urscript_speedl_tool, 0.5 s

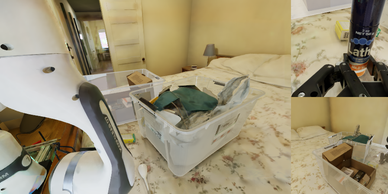R -169 470 365, 1 45 89, 100 7 -5, 34. Camera 431, -4 45 89, 100 8 0

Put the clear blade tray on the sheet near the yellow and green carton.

speedl(in_tool([0.001, -0.001, -0.001, 0.01, 0.00, 0.01]), a=5)
rq_move(112)
